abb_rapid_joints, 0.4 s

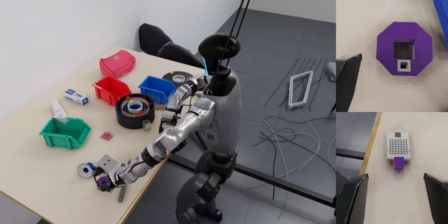R joints -64 -31 69 -17 41 36 27, 162 110 37, -20 78 -59, 97 26 1, 43. L joints -15 102 -60 22 -103 -6 -28, 222 417 48, 70 0 -71, 0 -100 1, 73. Camera -285 827 881, 40 -66 -64, -85 -52 0
T_ROB_R: MoveAbsJ [-63.6,-31.4,69.4,-16.8,41.1,36.3,27.5], vmax, fine, tool0;
T_ROB_R: g_MoveTo 42.9;
T_ROB_L: MoveAbsJ [-15.3,101.6,-60.0,21.6,-103.3,-6.2,-28.2], vmax, fine, tool0;
T_ROB_L: g_MoveTo 73.2;

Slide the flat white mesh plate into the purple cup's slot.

T_ROB_R: MoveAbsJ [-63.5,-31.2,68.7,-16.8,41.0,36.3,27.1], vmax, fine, tool0;
T_ROB_R: g_MoveTo 42.1;
T_ROB_L: MoveAbsJ [-15.3,101.6,-60.0,21.9,-103.3,-6.2,-28.2], vmax, fine, tool0;
T_ROB_L: g_MoveTo 74.1;
